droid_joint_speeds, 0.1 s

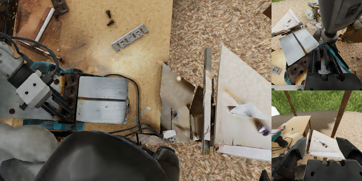R joints 16 -16 -72 -40 24 48 81, 167 -275 231, 88 40 -26, 40 -91 -4, 80. L joints -50 111 -100 -9 -47 -59 -59, 84 168 162, -22 -85 -49, -97 25 1, 11. Camera 108 10 761, 14 7 -99, 45 -89 0

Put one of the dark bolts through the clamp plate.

[0.00, 0.00, 0.00, 0.00, 0.00, 0.00, 0.00, 0.00, 0.00, -0.02, 0.00, 0.03, 0.00, 0.01, 0.00, 1.00]
